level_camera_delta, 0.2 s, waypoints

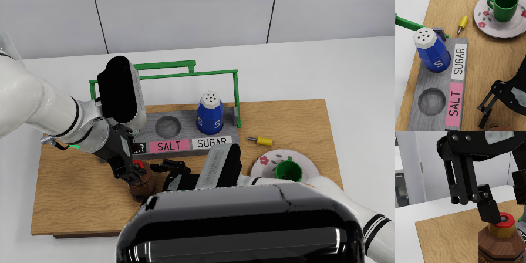R -83 826 363, -84 46 30, 33 -1 94, 60. L -104 735 368, 35 92 17, 22 9 -97, 40. Camera 971, 0 87 50, 100 0 0

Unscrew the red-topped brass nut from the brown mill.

R483505503499500501497 L500491500517543516501
